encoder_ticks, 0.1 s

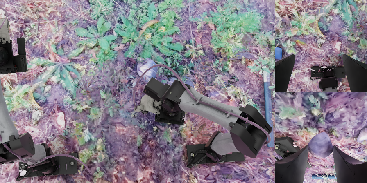R joints 50 79 53 -63 1 -27, 135 -179 252, 2 -1 -100, 98 -22 2, 45. L joints 12 85 107 -86 4 10, 271 360 488, 44 2 -90, 2 -100 -1, 87. Camera -184 -3 1472, 33 -3 -94, -8 -100 0
2618,2951,2649,1326,2060,1736,45,2185,3014,3267,1065,2097,2164,87

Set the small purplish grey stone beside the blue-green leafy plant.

2402,2971,2705,1336,2058,1780,0,2185,3014,3267,1065,2097,2164,87
